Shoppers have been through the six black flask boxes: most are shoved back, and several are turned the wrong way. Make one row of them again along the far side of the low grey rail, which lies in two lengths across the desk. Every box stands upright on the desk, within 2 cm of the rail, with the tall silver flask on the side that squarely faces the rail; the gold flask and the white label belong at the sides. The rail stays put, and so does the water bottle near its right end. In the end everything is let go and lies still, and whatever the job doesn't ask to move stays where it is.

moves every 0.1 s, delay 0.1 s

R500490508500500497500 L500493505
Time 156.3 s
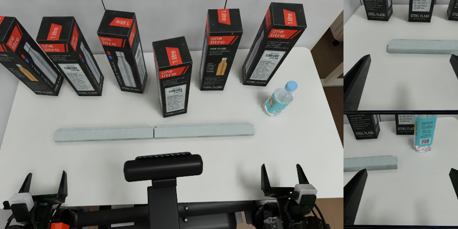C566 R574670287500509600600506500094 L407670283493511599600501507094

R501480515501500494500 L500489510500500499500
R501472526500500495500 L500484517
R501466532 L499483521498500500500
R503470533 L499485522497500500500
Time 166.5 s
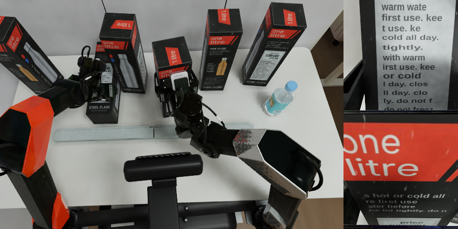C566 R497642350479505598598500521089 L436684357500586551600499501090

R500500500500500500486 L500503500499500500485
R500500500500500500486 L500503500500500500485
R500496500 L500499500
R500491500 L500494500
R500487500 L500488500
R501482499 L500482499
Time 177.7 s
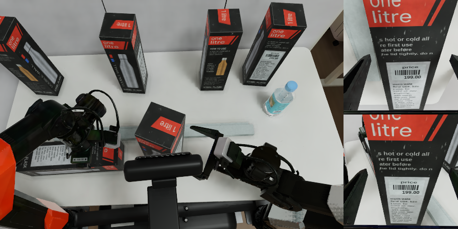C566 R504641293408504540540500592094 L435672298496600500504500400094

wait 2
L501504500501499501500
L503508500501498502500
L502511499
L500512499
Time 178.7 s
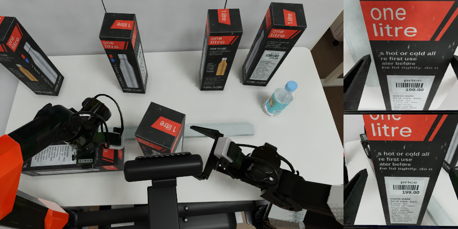C566 R504641293408504540540500592094 L436678299495600501506502400094

L498512499
L498512499
L497512499
L497511500
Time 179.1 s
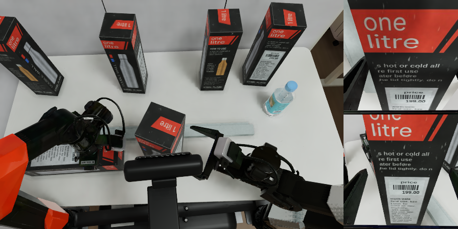C566 R504641293408504540540500592094 L436683299495600502506502400094

L497511500
L498511500
L498508499499500500480
L498503499499500500480
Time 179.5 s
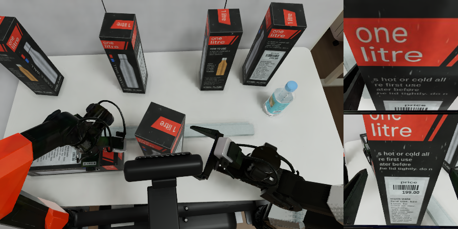C566 R504641293408504540540500592094 L435686299495600501505501400089

L498501501500500500486
L498501501500500500486
L498501501500500500486
L498497501
L498493501
L498486501
L498480500
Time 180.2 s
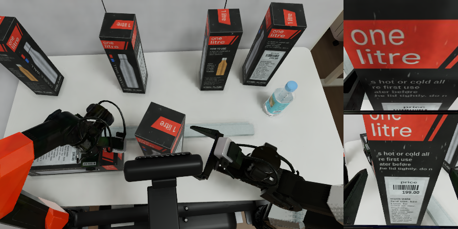C566 R504641293408504540540500592094 L435685299494600499505499400089

L499485501
L499492501
L498496500
L498497500
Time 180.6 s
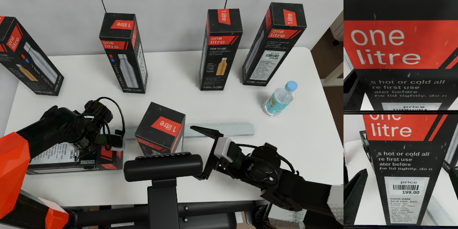C566 R504641293408504540540500592094 L435682299495600500505500400089

L498497500
L498497500
L498498500
hold
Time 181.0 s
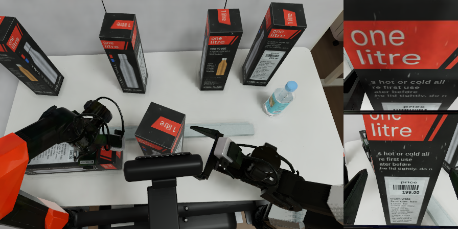C566 R504641293408504540540500592094 L435681299495600500505500400089

hold
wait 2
L504496497500498498490
L508491495499497495490
L511482492500496491490
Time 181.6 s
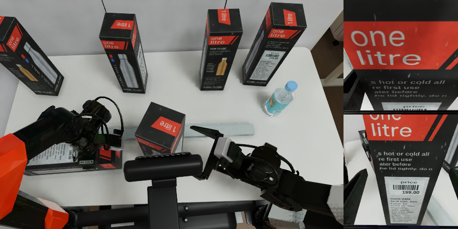C566 R504641293408504540540500592094 L436680298497600499508499400089

L513475492502494488490
L510469492505493486490
L507465494507492485490
L504464497509492484490
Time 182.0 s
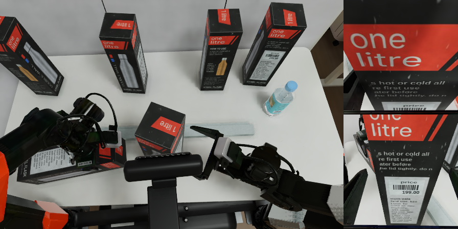C566 R504641293408504540540500592094 L440670295512599504518501402089

L503465500510492484490
L502467503511491484490
L503468505511491484490
L505469509511491484490
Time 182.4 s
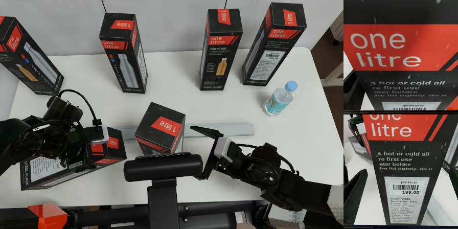C566 R504641293408504540540500592094 L440659296529594517530508405089

L507469512511492483490
L510470515511493483490
L510470518511493483490
L513470521511495483490
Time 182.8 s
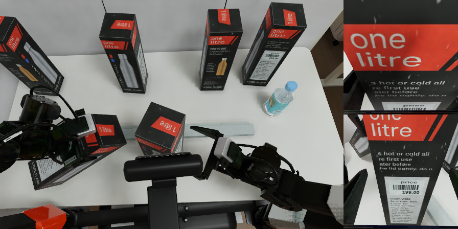C566 R504641293408504540540500592094 L443649300544584533542513410089

L515470524511496482490
L518470527510497482490
L519470529509498482490
L521473530508500482490
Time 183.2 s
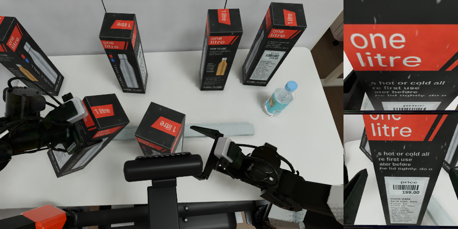C566 R504641293408504540540500592094 L448639309558568545550513414089

L523476532508501483490
L518484524506502488490
L519487523504504489490
L523485526504505486490
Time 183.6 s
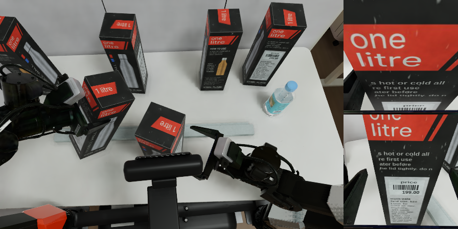C566 R504641293408504540540500592094 L454632318570554548551510415089

L521485525505504488490
L523489525505506489490
L528490525504508487490
L524491522504507489490
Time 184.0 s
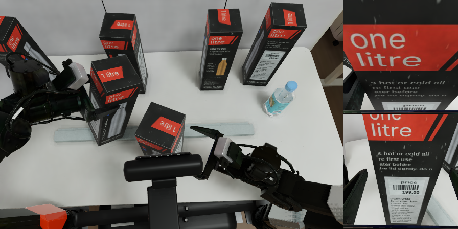C566 R504641293408504540540500592094 L462627328580538546547507412089

L526497520502509490490
L532498521502512488490
L526497518503510490490
L527504516502510492490
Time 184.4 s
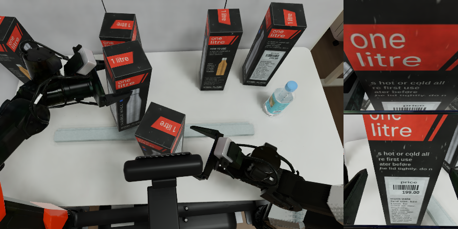C566 R504641293408504540540500592094 L470626335588527539539503408089

L533505514502513490490
L528503511503511491490
L528511508501512493490
L529512506501513493490
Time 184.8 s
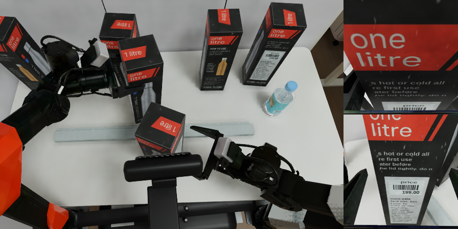C566 R504641293408504540540500592094 L479629340595517528528500404089

L528510505502512493490
L523511503501510495490
L519509500501510495490
L517506499502509496490
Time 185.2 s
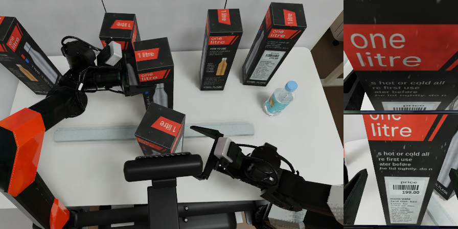C566 R504641293408504540540500592094 L487634342598511516516498401089

L514504499502507496490
L511500498502505497490
L509499496503505497490
L509498495503506497490
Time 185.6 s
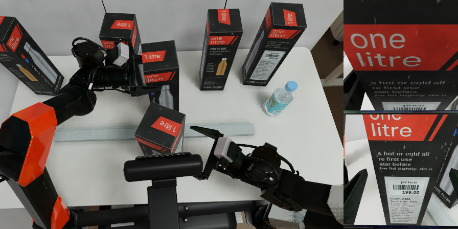C566 R504641293408504540540500592094 L490637343599510511512497401089

L509498495503506496490
L509499496502505497490
L508499496503505497490
L506497495503504498490
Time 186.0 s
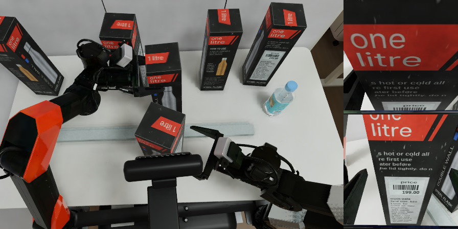C566 R504641293408504540540500592094 L492638343599508507508497400089

L505495496503503498490
L503493496503503498490
L503492496503503498490
L502492496503503498490
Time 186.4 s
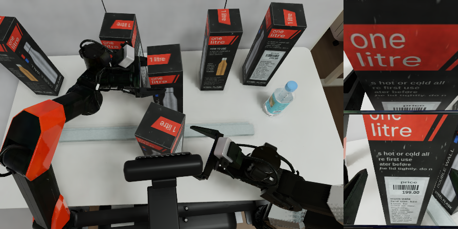C566 R504641293408504540540500592094 L493639343599508507507496400089

L502492496503502497490
L502493497503501498490
L501497497
L500498498
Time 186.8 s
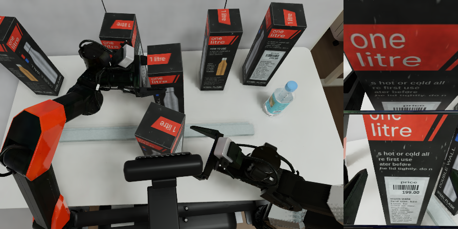C566 R504641293408504540540500592094 L494638342600506505505498400089

L500497499
L500497499
L500498499
hold
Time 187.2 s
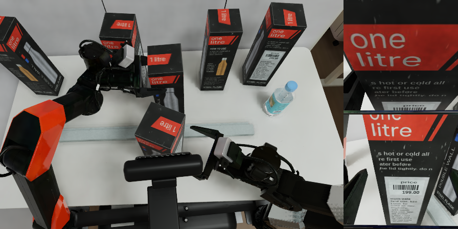C566 R504641293408504540540500592094 L494637342600506505505499400089

hold
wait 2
L500505500500501501490
L501508499
L501510500499501502490
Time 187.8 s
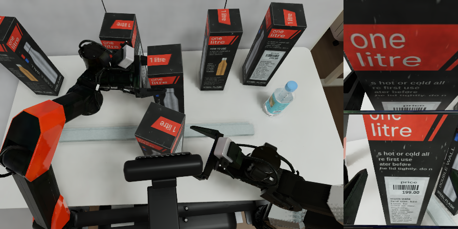C566 R504641293408504540540500592094 L494637341600506504504500400089

L501511500
L501511501
L501511501
L501511501
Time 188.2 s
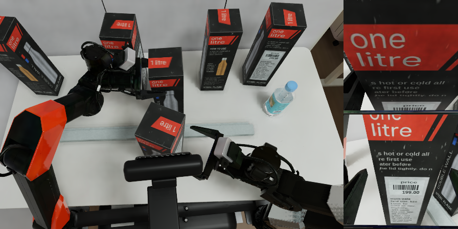C566 R504641293408504540540500592094 L494640341600507503503500400089

L501509501499501501514
L501509502498500501506
L501509503497500502500
L501513503496499503500
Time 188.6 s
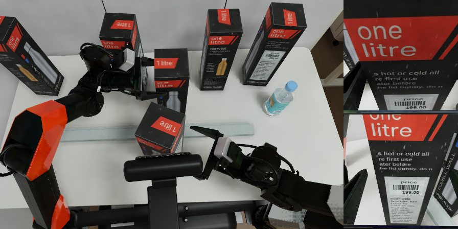C566 R504641293408504540540500592094 L494638341600505503502504400093

L500513502496499502500
L500514502496500502500
L500511502496500502500
L500507502497499502500
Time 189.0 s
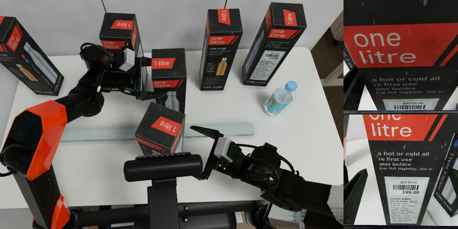C566 R504641293408504540540500592094 L494639341600506502502502400093

L500505502
L500503501
hold
hold
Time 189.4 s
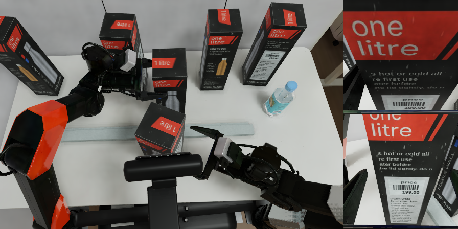C566 R504641293408504540540500592094 L494640341600507503503501400093

hold
hold
R505500503499503500500 L494499500500500499500
R509500507499505500500 L488499501500500497500
R515500511500508500500 L483500501
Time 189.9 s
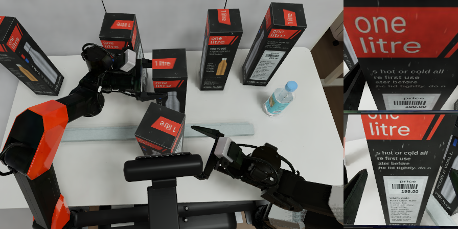C566 R505641294409505542542500591094 L493641341600505502502500400093

R518501515500510500500 L482500501
R520501517500512500500 L482498501
R520501519500513500500 L481496500
R519501519500512500500 L482496500
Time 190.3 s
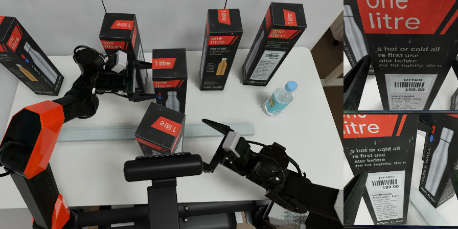C566 R512641301417504555555500584094 L487642341600505502502499400093

R518501520500512500500 L483496500
R518500521499513500500 L477497500501495500500
R517500521499512500500 L470498500501491500500
R514500520500511500500 L463496500501488500500
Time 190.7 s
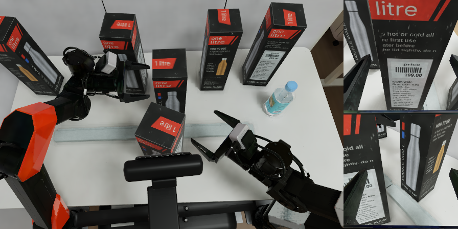C566 R518642308426506567567500574094 L479643341600506507507499400093

R513500519500511500500 L460494501502486500500
R509500515500508500500 L464493500502487500500
R508499514500507500500 L464493500502487499500
R509499516500508500500 L462494501502486499500
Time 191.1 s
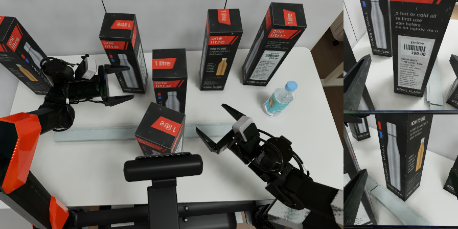C566 R522642314435506575576500565094 L466643341597506524524499403093

R509500516500509500500 L460496502501486500500
R509500516500509500500 L460495502501486500500
R508500517500508500500 L459494503502485500500
R508499517500508501500 L460495502502485500500
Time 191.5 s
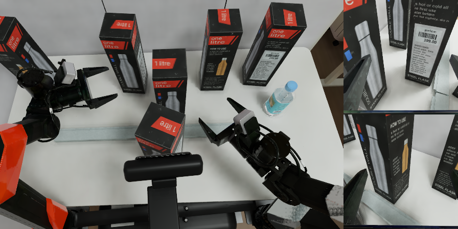C566 R525642320444506582582499557094 L451643342591506541541499409093

R507500517500508501500 L459496502501485500500
R507500517500509500500 L458496503501485500500
R507500516500508500500 L460496503501485500500
R506499516500508500500 L460496503501485500500
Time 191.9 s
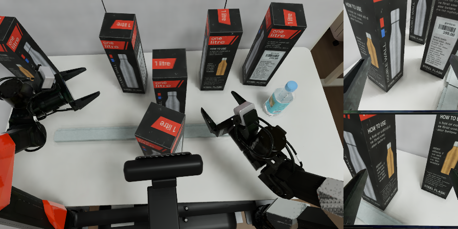C566 R528642326453506588588499547094 L437642343581506558558499419093

R507499518500509500500 L459496503501485500500
R505500517500508500500 L460496503502485501500
R506500517500508500500 L460497503501485501500
R506500518500508500500 L459497503501485500500
